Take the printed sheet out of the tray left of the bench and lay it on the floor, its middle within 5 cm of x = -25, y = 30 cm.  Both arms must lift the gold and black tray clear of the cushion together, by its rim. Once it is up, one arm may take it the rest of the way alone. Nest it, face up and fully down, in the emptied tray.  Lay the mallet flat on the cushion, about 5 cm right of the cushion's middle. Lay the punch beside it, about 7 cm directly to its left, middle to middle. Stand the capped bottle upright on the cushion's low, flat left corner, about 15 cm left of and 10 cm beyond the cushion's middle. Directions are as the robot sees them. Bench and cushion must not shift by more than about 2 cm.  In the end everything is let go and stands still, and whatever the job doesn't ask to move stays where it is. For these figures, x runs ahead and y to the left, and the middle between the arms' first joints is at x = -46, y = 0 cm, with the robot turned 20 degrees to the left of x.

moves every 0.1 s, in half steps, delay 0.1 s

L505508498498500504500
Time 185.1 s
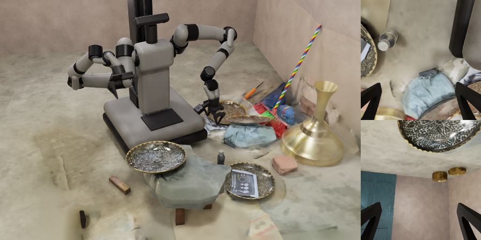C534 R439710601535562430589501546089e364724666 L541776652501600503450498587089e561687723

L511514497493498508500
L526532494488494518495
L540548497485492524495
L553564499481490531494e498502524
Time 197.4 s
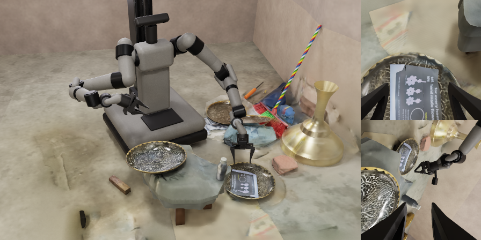C534 R460738614586550514543416534029e367734660 L575798588498573431401509512071e555729699

R561552539547492484500 L565594585506466489500
R566554542549494485500 L566592588505466487500
R574560544547496489500 L564586589503468486500
R578560544545498492500e525522466 L559580589501470485500
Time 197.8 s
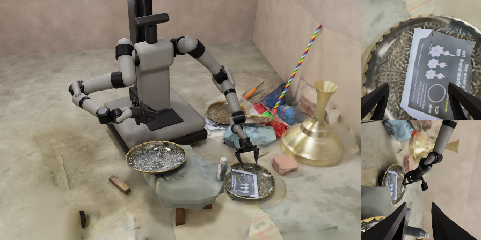C534 R473750622590530533532405502029e368735656 L587815603519573434402517490071e553736705

R586564542539500499500e538540475 L546558570499478488500
R594564532533504502500 L532540551499484490500e484530521
R598572521520510513500 L516518525498492495500e488522514
R601572518513512518500 L509506509
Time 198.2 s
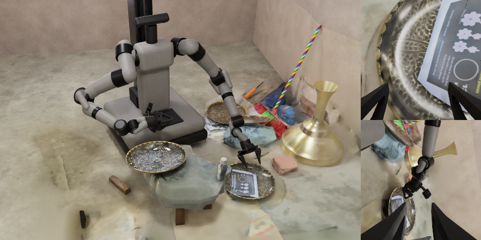C534 R490764632590520539532409474029e376743652 L596825616533571438406524477071e550741709

R602574509504514527500 L491500495
R601580502495516534500 L491500495
R599576490485518537500e581562527 L496502500
R595578483479520539500e589558530 L497504501
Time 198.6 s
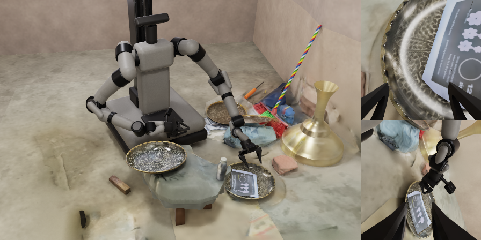C534 R510781634587539530548418469029e389755656 L596825616534570438406524476071e549742709

R589576473477524538500 L497504501
R586576467477524538500
R583580456476526537500 Le493512505
R583580451474528536500 Le492512507
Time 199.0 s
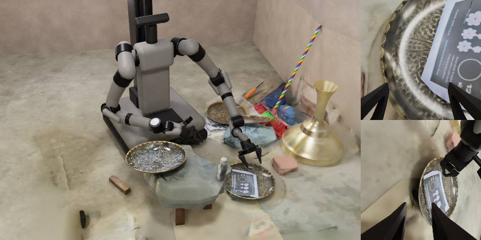C534 R529801628573568505567431472029e410765660 L596825615535570437406525475071e549743710

R582582449477530531500 L496502500
R580580448480532525500 L496500498
R569570451483528518500
R565554460487524511500
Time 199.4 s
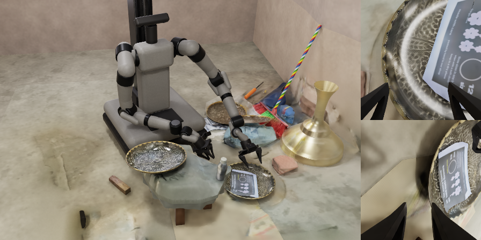C534 R541818620557580483574441467029e428767661 L596825616535570437406524475071e549744710

R547532468491518504500e575492509
R534518480495512502500e553492508
R517504486496506498500
R504504497 Le494508503
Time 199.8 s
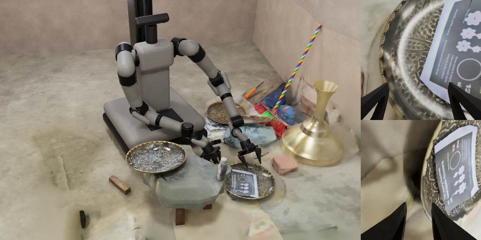C534 R550825615551582473572442462029e442766662 L596825615534570437406524476071e548744710

R500498496 Le494508503
R500498496
R499500497 L497504501
R499500497
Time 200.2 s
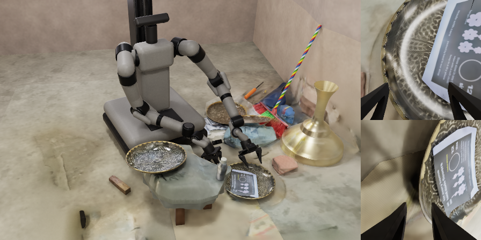C534 R550825615552581473572442462029e443766662 L596824615535570437406524475071e548745710

hold
hold
hold
hold
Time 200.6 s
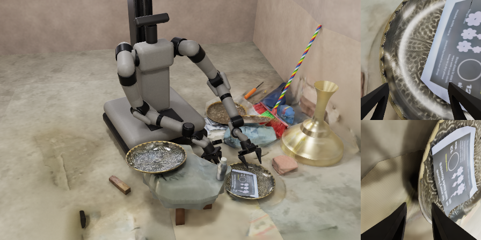C534 R551825614552581473572441463029e443766662 L596825615534570437406524476071e548745710

hold
hold
R505510496 L504510493505502496473
R512518491 L508522486509504491473
R522536489 L511536472516508488468
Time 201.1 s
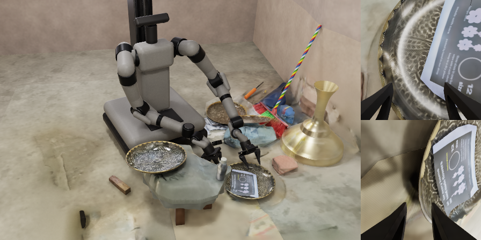C534 R550827614551581472572442462029e444765662 L596827615535571439406527477052e547746708

R538536484 L509542457519512485485
R542530486 L502534458510508490493
R537524490 L498522462500504496500
R527516496 L500510479
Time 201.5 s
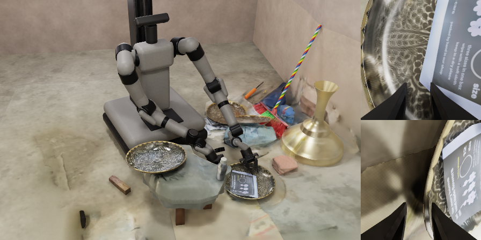C534 R554836610551581472572442462029e453761658 L598836611538575445408537486027e542746694

R521506500 L498510492
R513496500 L498506499
R510496503 L496506500
R507496504500498500471 L499506502502500501491
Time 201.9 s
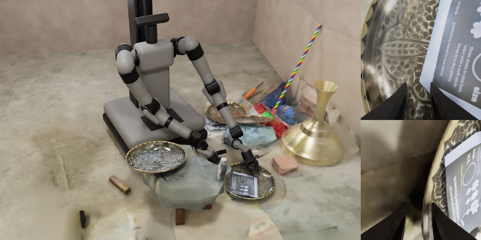C534 R556838609551581472572442462029e458758655 L599837609539574445408537485027e540746689

R507496504500498500471 L497510501502500501491
R502500505502500501484 L497510501499500502485
R500502504502500501493 L499512506501500503491
R499502502502500501494 L500510509502500501486
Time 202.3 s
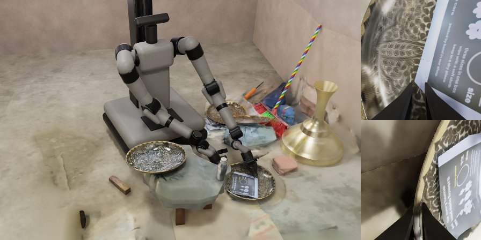C534 R558836609552580471572440463007e459757655 L598838608538574444408537486011e540745687

R498502504502500501494 L502506508503500499492
L503504511
R498504504 L504504509
R498504504 L504502509
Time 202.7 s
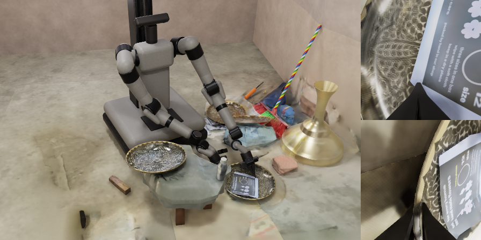C534 R558836609552580472572441463007e459757655 L598838608537574444408537487000e539745687

L505502507
L505502507
L503502506
L502502505
L504502505
L504502505
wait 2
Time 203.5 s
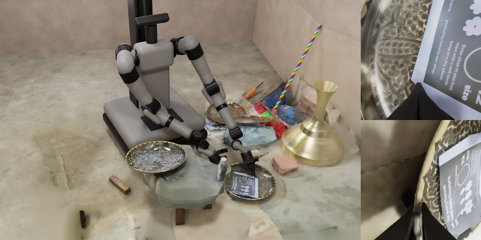C534 R558836609552581472572441463007e459757655 L598838609537574444408537487000e540745687

hold
L497496501499500502515
L496490503499500502515
L494478511500494504536
L489470512499490511525
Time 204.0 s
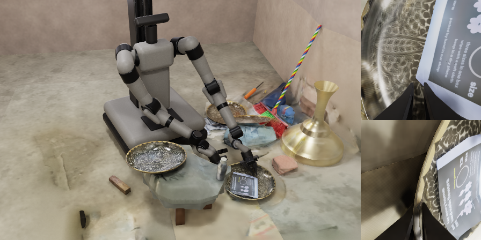C534 R558836609552581472572441463007e459757655 L598838610537575445408535486017e541745690

L488462514497484519538
L491456516497478523526
L490464510497480519515
L489472503497486514500
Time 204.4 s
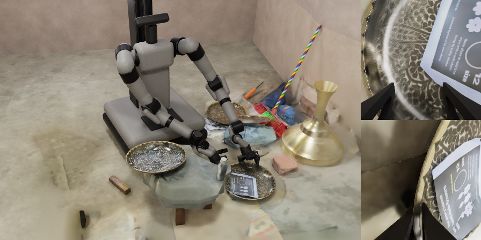C534 R558836609552581472572441463007e459757655 L595832614533580450406522474058e545745699

L496484500498494508500
L503486495
L503488490
L501486489
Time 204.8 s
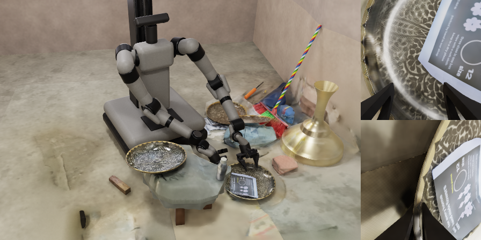C534 R558836609552581472572441463007e459757655 L593831616531582452406518470059e546745702

L499486488
L499488488
L500492491
L502492492
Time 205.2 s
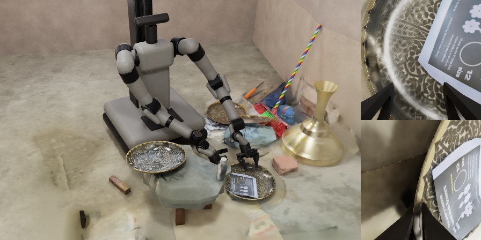C534 R558836609552581472572441463007e459757655 L593830615531581451406518470059e546745702

L499494493
L498496495
L498496495
L499498497
hold
L499504493496488503488
L499508490497478505488
L490522485496464512480
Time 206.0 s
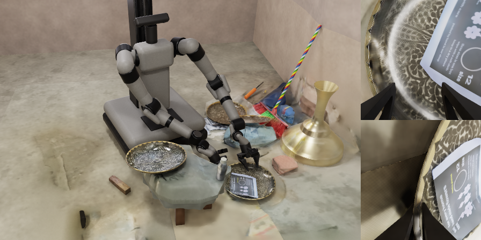C534 R558836609552581472572441463007e459757655 L595829613534580451409516462046e545746699

L484532483493454517488
L484534480493454517489
L478536481494460515500e448518436
L483528482495476509500e461510450
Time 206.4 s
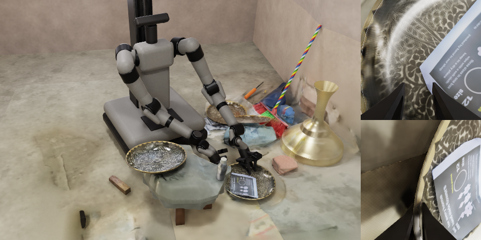C534 R558836609552581472572441463007e459757655 L594835612539583459422506438031e539749691

L486528488499492502500
L487526500
L493516501
L496508498
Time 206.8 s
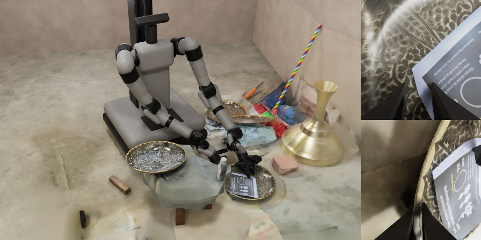C534 R558836609552581472572441463007e459757655 L593838610540583461427503432030e534749684

L496510500
L495508502500500500470e489510499
L492508502502500501470e489512503
L490512506502502501483
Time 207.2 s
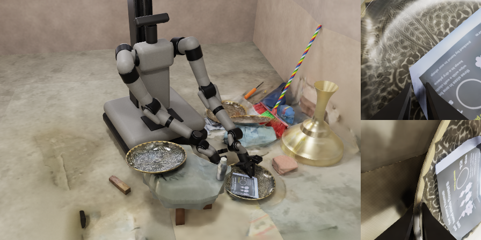C534 R558836609552581472572441463007e459757655 L594838609542582460427504431008e534749683

L486512504501502503493
L494508503501502503493
L497508505502502501493
L498504504
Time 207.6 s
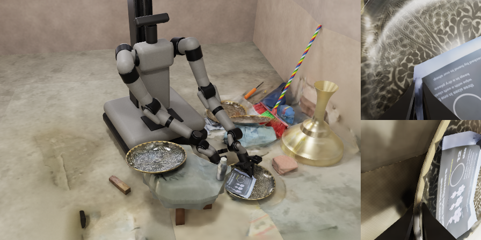C534 R558836609552581472572441463007e459757655 L593838609541582460426503432008e533749683

L498504504
L498504504
L498504504
L496504503
L496504503
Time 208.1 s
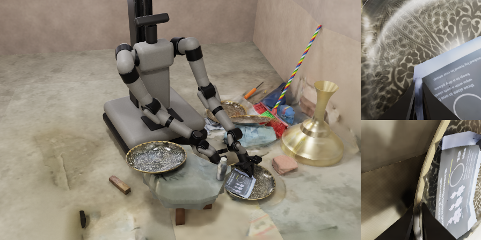C534 R558836609552581472572441463007e459757655 L593838609541582460426503432008e533749683

L496504503
L496504503
L496504503
L496504503
L499502502
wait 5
R500500500500500500514
R500500500500500500514
R502498501500500500512
R504496500
R505494498
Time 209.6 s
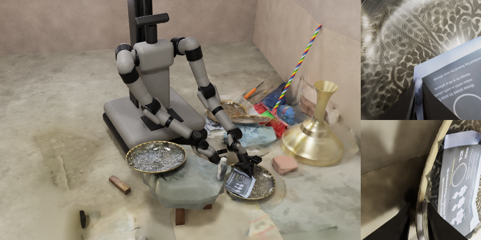C534 R558837610551581472572442463019e459757655 L593839609540582460426503432008e533749683

R504494500
R503496499
R503498499500500500509 L499498502
R503496499500500500509 L499496502
R496490503500500500507 L503490504
R491484504 L504484502
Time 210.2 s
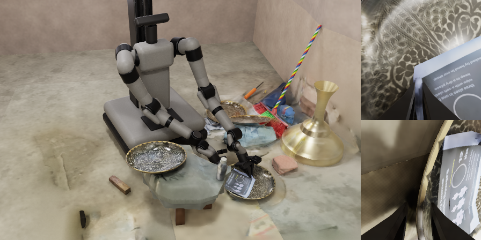C534 R558837610551581472572442463027e458758656 L592839609539583460426503433008e533750684

R477468513 L506478501
R460460519 L512472499e486520517
R451446528504496505500 L514470499e483522516
R444440533507490508500 L513466493496498495493
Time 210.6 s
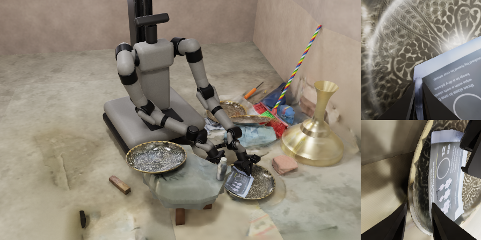C534 R553826613551582473573442463029e446764659 L592838613539584463427504432008e531753688

R438424535511484508513 L505458482493504496493
R435416540514480508513 L511450483492506498493
R425412539519478503510 L515446490492512498493
R421410541523478499500 L514446494492514498493e500512530
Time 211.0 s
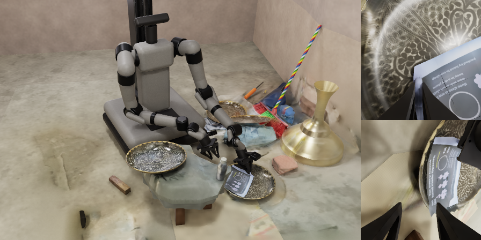C534 R541807620551585488579448467042e430767660 L590833612535584459424501435008e530756692

R409416530527478492500e418502506 L510446494491516500493e498512529
R404418526532478488500e417498503 L507446495492514502493
R397426522534478484500 L508442493492518502493
R396428521534478480500 L513436493491518500493
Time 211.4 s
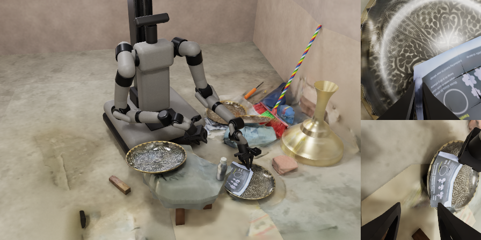C534 R523789625559579515579447468043e413766660 L589826613527584453417495444008e532757699

R389438508533482477500 L505432496491522504493
R385446506531482476500e394462486 L497430496492528507493
R380458495523486478500e392450485 L500426500491530509493
R381462486516490479500 L499422502491532509493
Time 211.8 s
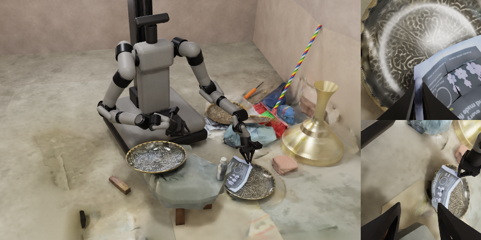C534 R503778625568565535574442465043e397762659 L588818614513584448411487457008e537755705

R381470481506496485500 L497424501491530509493
R382476475499500488500 L499424497492528507493
R383486469487504495500e428450527 L502438492492522502493
R384492462478508499500e438456535 L504450488494516499493
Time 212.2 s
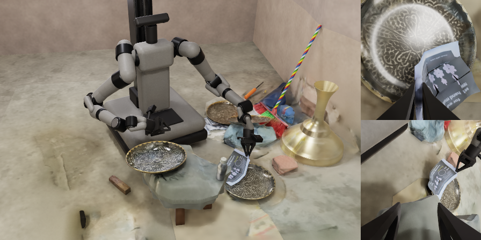C534 R479770619573557537568435466043e382753662 L585809617495583445406477474008e545749712

R390496459469514504500 L503464486494508499493
R395500455463520505500 L503468481493504496493
R406502452460522503500 L503472481494504494493
R412504448458524502500 L503474481494504494493
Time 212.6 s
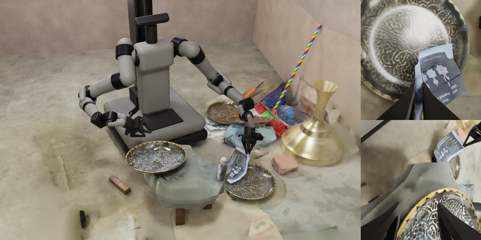C534 R454769607573568510568430479043e376750672 L585807618492583444406476478008e547747713

R420504441458528498500 L507474483494502494493
R423504436458532493500 L506476485494502494493
R433506434464530487500 L505480487
R442502435468528483500 L505488491
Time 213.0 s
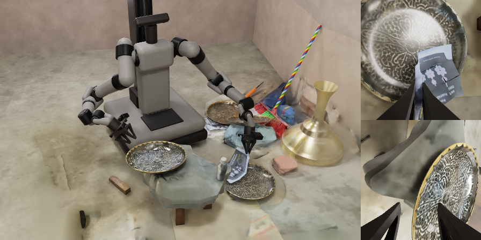C534 R440771597573566481564425486043e382756681 L585805617492582444405476479008e547747713

R460498447478522486500 L505490496
R476496464484514487500 L503496499
R491496484491506491500
R496496491497502496500
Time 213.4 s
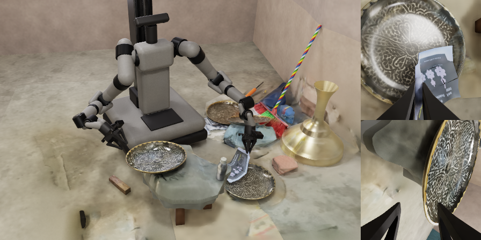C534 R432771588574555462556418489043e393763681 L585804616492581442405477480008e548746713

R499496497
R499496497
hold
hold
